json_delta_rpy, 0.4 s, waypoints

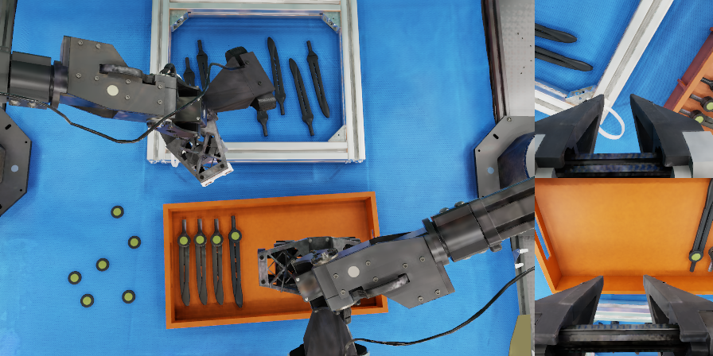R -143 -75 116, 12 -2 -99, -6 100 -3, 38. L 28 85 103, 7 -11 -99, -87 -50 0, 23. Camera -162 16 787, 19 -4 -98, 1 -100 4

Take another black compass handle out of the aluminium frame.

{"right": {"position": {"x": -1.1, "y": -12.8, "z": 6.4}, "rotation": {"roll": 0.9, "pitch": 0.0, "yaw": -0.7}}, "left": {"position": {"x": 44.6, "y": 8.8, "z": 3.3}, "rotation": {"roll": 3.5, "pitch": 2.1, "yaw": 19.7}}}
